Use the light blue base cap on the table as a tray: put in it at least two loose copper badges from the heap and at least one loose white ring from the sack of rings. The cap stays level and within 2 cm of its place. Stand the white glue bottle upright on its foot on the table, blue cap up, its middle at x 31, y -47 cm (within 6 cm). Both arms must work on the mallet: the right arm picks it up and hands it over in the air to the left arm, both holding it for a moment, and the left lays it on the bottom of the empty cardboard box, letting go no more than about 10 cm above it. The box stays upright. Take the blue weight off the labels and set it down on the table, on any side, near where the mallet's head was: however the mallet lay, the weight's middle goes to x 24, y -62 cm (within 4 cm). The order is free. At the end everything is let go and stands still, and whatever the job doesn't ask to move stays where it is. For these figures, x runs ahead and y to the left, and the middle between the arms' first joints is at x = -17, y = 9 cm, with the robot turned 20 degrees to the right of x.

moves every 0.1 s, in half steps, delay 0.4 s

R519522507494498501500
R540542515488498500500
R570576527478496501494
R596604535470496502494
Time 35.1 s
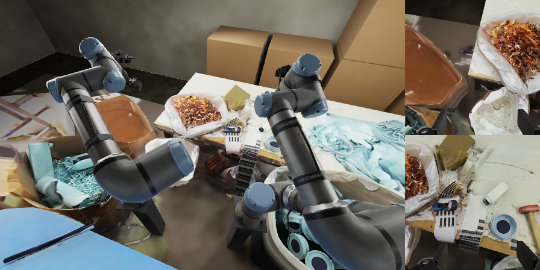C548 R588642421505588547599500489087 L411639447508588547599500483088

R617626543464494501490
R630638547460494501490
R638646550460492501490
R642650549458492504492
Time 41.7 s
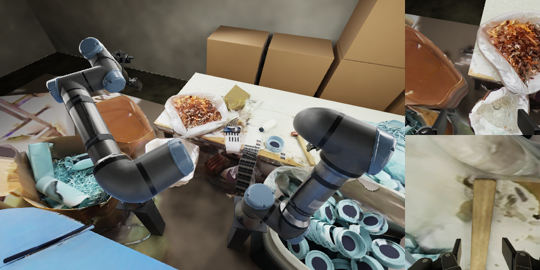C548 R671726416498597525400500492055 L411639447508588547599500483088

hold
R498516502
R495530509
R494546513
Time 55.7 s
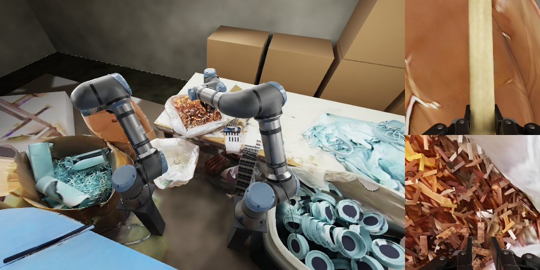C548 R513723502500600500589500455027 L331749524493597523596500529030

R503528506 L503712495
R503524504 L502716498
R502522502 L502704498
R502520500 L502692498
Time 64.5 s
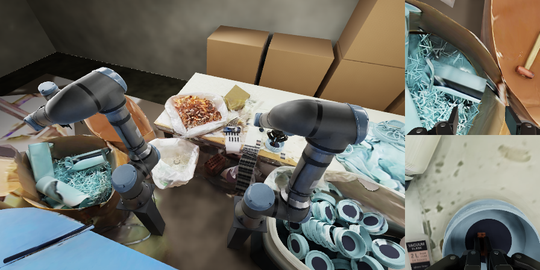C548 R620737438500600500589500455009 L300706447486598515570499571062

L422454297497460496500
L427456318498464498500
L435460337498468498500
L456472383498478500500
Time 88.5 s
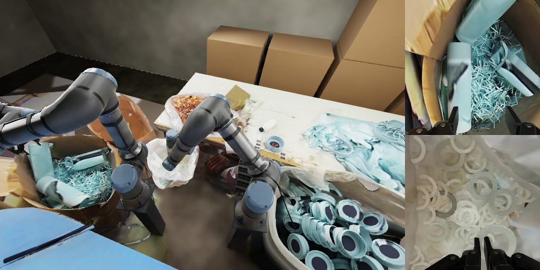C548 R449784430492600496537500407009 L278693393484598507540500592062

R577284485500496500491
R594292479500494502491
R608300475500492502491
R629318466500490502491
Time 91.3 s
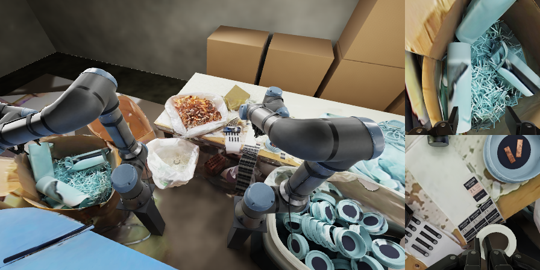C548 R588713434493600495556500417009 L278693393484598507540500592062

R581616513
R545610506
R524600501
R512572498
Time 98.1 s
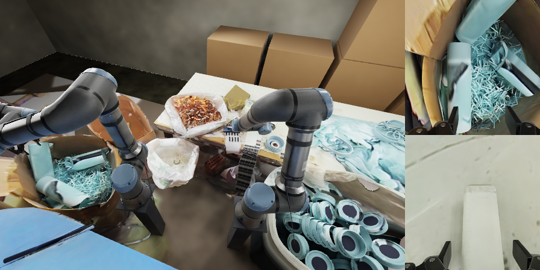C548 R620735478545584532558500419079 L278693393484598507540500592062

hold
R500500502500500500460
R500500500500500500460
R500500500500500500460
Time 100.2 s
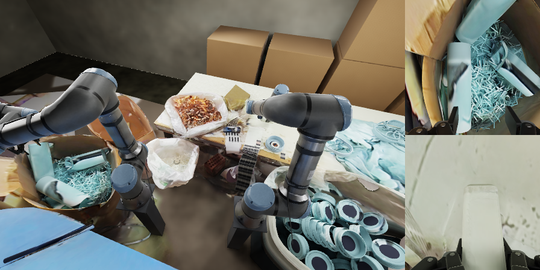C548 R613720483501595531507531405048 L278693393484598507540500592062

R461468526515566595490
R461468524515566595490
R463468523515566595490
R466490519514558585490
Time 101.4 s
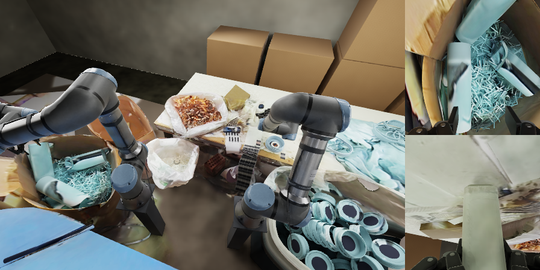C548 R601716492452556567420502441047 L278693393484598507540500592062

R498506498
hold
hold
hold
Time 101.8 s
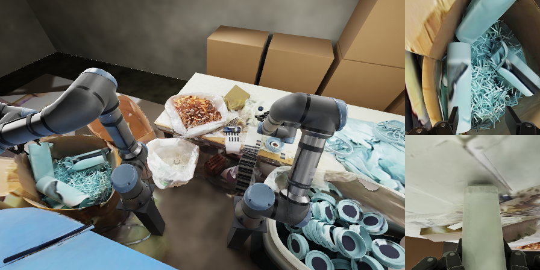C548 R601720492452554569418500442047 L278693393484598507540500592062

hold
R500500500500498500540
R500500500500498500540
R500500500500500500540
R502498500500500500540
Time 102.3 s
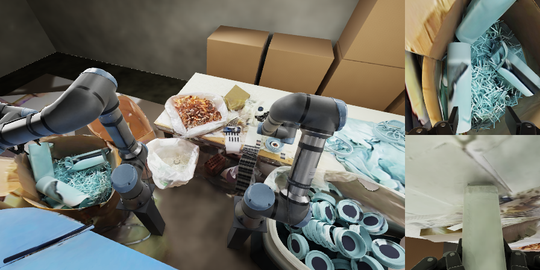C548 R601721491452554569418500442047 L278693393484598507540500592062

R502498500500500500538
R502498500500500500522
R512474486500500500506
R521452475
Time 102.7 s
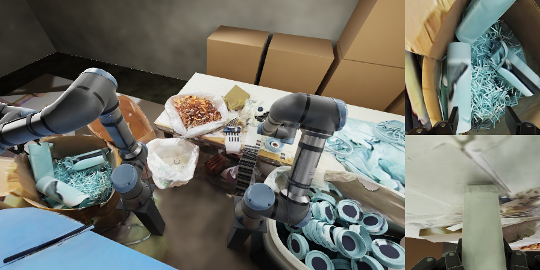C548 R601721491451554568419500442057 L278693393484598507540500592062

R532410451500498498500
R539378432497496494500
R519368419494482485500
R496370412488470473500
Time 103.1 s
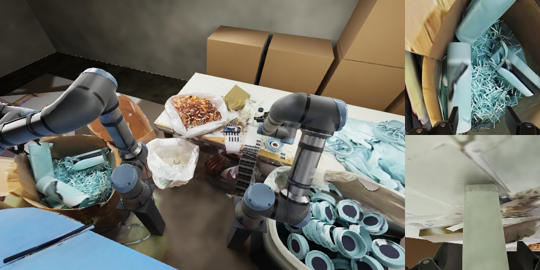C548 R601720491451554568419500442087 L278693393484598507540500592062

R451404420480452458500
R414438429475436447500
R379478444470426440490
R357508455467418434490
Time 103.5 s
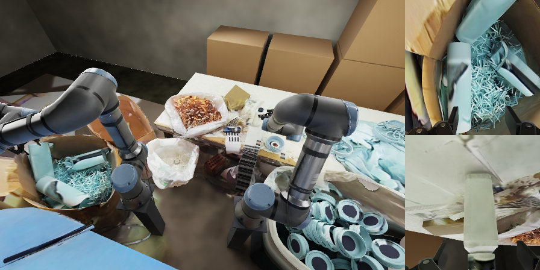C548 R604708484451557566420501440087 L278693393484598507540500592062

R344528465466416432490
R339540472466414430490
R335550476466414430500
R334558478466414430500
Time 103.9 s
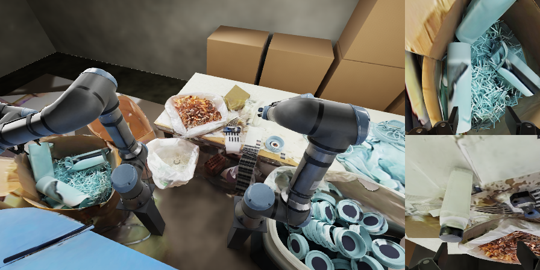C548 R596700476450572548437508423087 L278693393484598507540500592062

R352586482472426441500
R373614485475440451500
R408626490483458468500
R435626495491474479500
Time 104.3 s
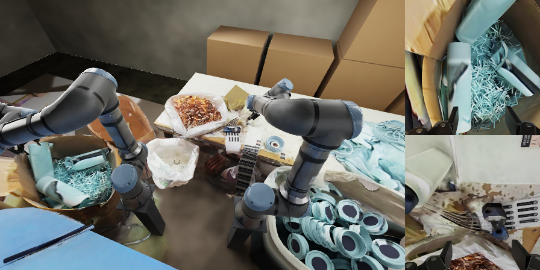C548 R576705473462590520471509405077 L278693393484598507540500592062

R461594495494486489500
R477564497497494494500
R490536497
R496518499
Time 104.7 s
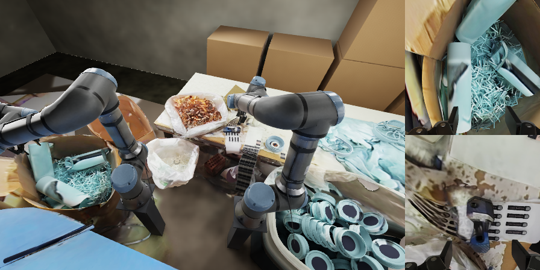C548 R560717471479598502498501400077 L278693393484598507540500592062

R498508500
hold
hold
hold
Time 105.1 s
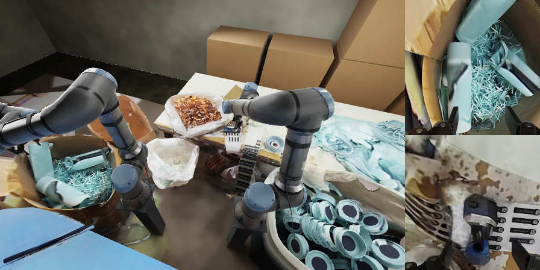C548 R557727470482598499502500400077 L278693393484598507540500592062

hold
hold
R500512500
R498526500500498500500
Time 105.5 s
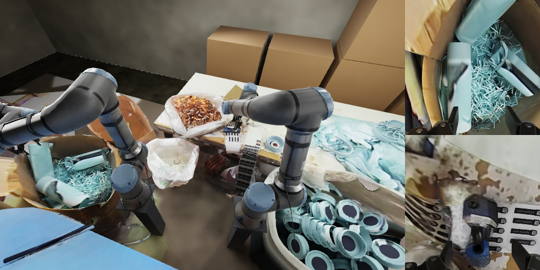C548 R557728470483598499502500400077 L278693393484598507540500592062

R496540501
R494550499
R494550499
R492546499
R494542499
R494538499
R496528499
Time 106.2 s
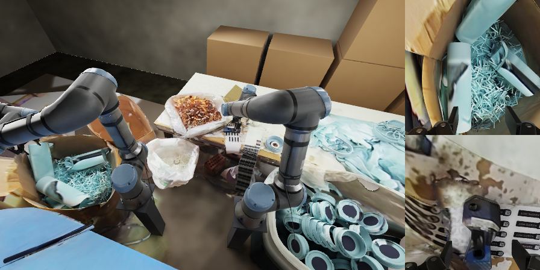C548 R556732471483598499503500400077 L278693393484598507540500592062

R496520499
R498512500500500500460
R500506500500500500460
R500504500500500500460
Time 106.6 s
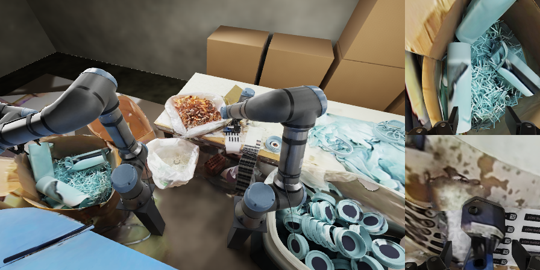C548 R555737471483598499503500400077 L278693393484598507540500592062

hold
R500502498500500500460
R500502498500500500460
R500502498500500500460
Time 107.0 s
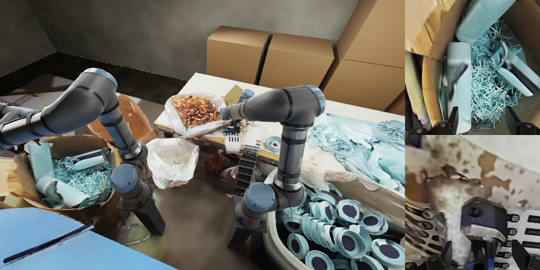C548 R555738471483598499503500400072 L278693393484598507540500592062

R500502498500500500460
R502472498
R502440498
R526410484
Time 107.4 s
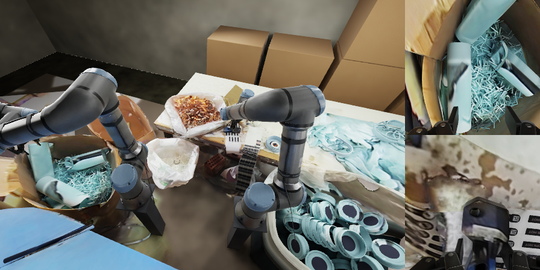C548 R555738471483598499503500400050 L278693393484598507540500592062

R551386477
R598402452
R638426433
R672450426
R693470423
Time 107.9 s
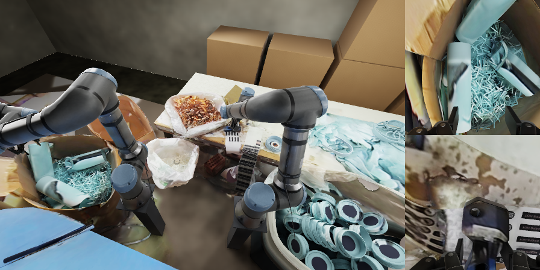C548 R556734470483599499503499400050 L278693393484598507540500592062

R707480437
R716486452
R719492480
R723494506
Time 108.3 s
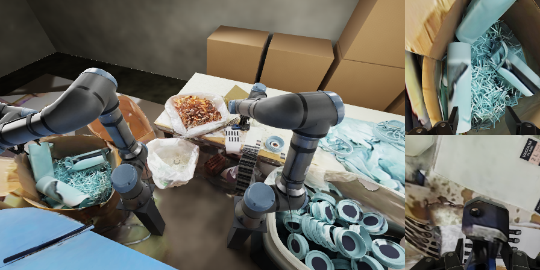C548 R571724463483599499503499400050 L278693393484598507540500592062

R719500535
R716504557
R703508581
R693514597
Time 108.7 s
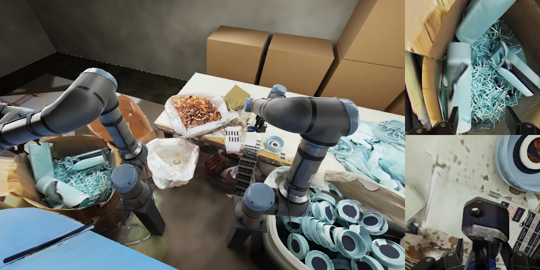C548 R596722458483598499503500400050 L278693393484598507540500592062

R656544590
R623572576
R582584551
R549586532
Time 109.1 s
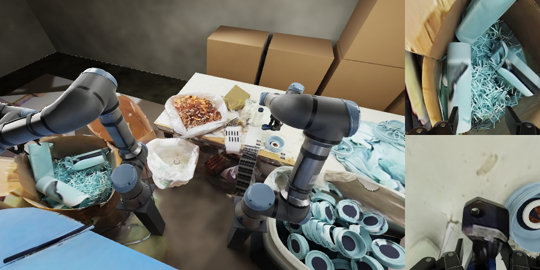C548 R621723464483598499503500400050 L278693393484598507540500592062

R526572517
R513560508
R509540505
R504526501
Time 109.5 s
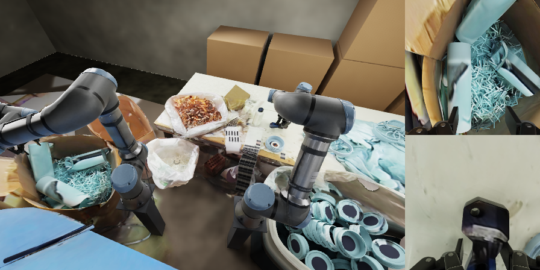C548 R637730473483598499503499400050 L278693393484598507540500592062

R504514499
R502508500
R502504500
hold
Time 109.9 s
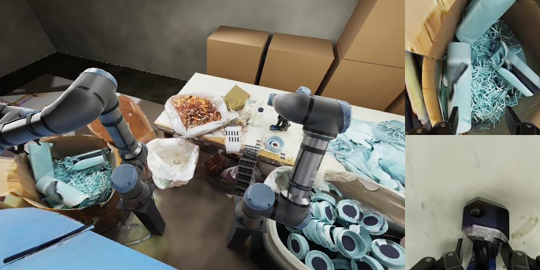C548 R639737475483598499503500400050 L278693393484598507540500592062

hold
R502500498500500500525
R502500498500500500525
R502500498500500500525
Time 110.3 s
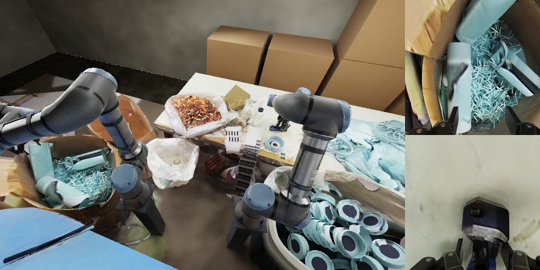C548 R639739475483598499503500400050 L278693393484598507540500592062

R502500498500500500525
R502470498500500500525
R502442498500500500509
R501392494
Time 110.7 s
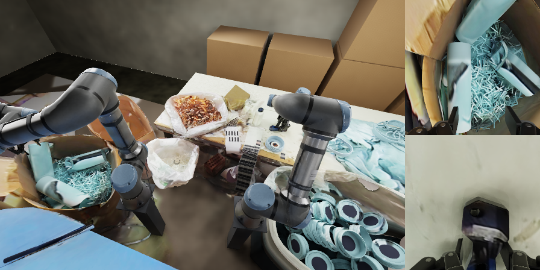C548 R639739475483598499503500400050 L278693393484598507540500592062

R501348492
R499318478
R497300466
R495292448
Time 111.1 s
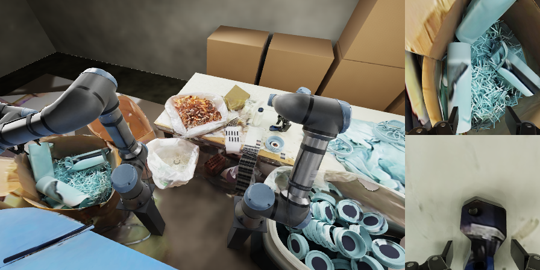C548 R640737475483598499503499400075 L278693393484598507540500592062

R495290434
R493294422
R493296416
R493320422
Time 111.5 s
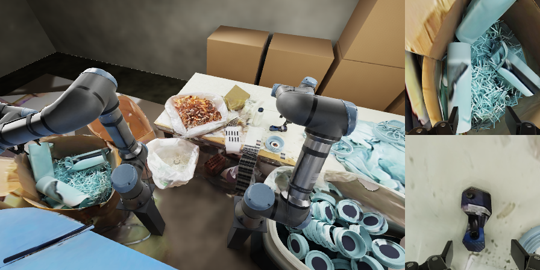C548 R640717473483598499503499400075 L278693393484598507540500592062

R494342430
R495388450
R498426468
R498458482
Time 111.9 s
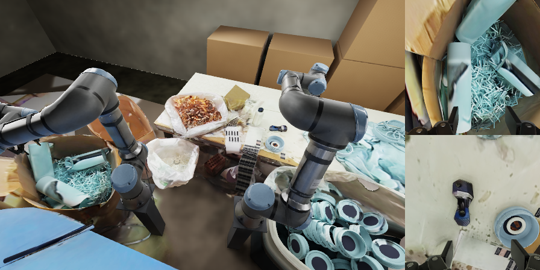C548 R639693464483598499503499400075 L278693393484598507540500592062

R499476492
R499486496
R500490498
R500494500
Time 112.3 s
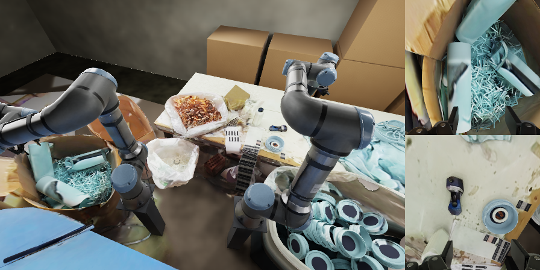C548 R638678458483598499503499400075 L278693393484598507540500592062

R500494500
R500496500
R500496500
hold
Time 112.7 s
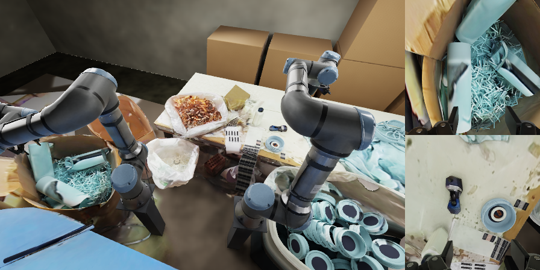C548 R638677457483598499503499400075 L278693393484598507540500592062

hold
hold
hold
hold
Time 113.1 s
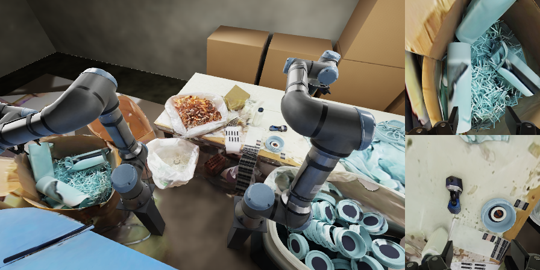C548 R638676457483598499503500400075 L278693393484598507540500592062

hold
hold
hold
hold
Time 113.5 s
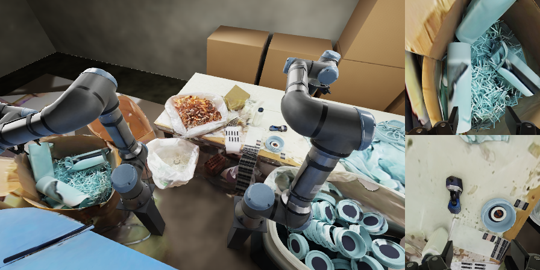C548 R638676457483598499503500400075 L278693393484598507540500592062

hold
hold
hold
hold
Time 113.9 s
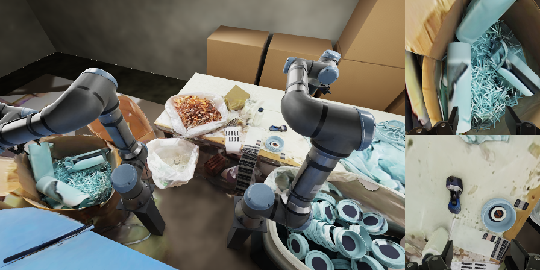C548 R638676457483598499503500400075 L278693393484598507540500592062

done
